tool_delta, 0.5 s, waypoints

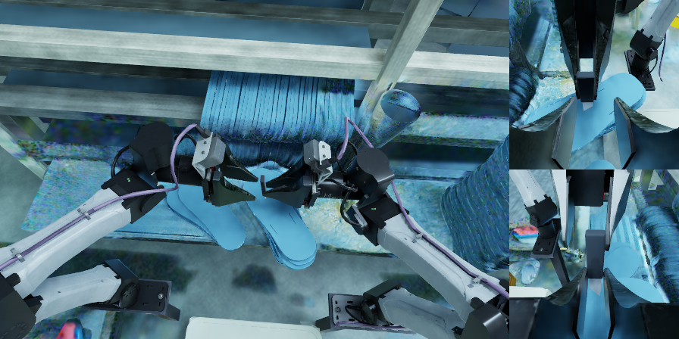R 46 581 288, -100 -1 6, 6 1 100, 17. L 6 560 282, 99 5 -10, -9 -3 -100, 39. Camera 858, 2 87 50, 100 -3 0

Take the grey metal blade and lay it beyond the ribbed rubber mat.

R500500500500500500483 L513491516506500501499
